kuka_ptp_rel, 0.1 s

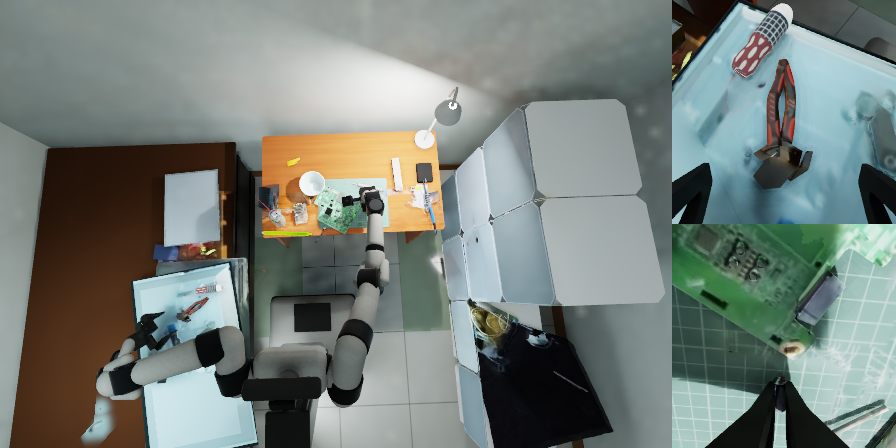R joints -39 11 -7 -40 -67 -10 -75, 577 -278 15, 0 -1 -100, 100 9 0, 6. L joints -21 100 -91 -64 67 -73 -53, 122 502 114, 44 -58 -69, -80 -60 -1, 82. Camera 212 -131 1465, 19 -1 -98, -4 -100 0

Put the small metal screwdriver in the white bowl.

R: PTP_REL {A1 -0.73, A2 1.04, A3 -2.87, A4 0.10, A5 2.96, A6 0.66, A7 0.19}
R: GRIP(0.0)
L: GRIP(82.1)
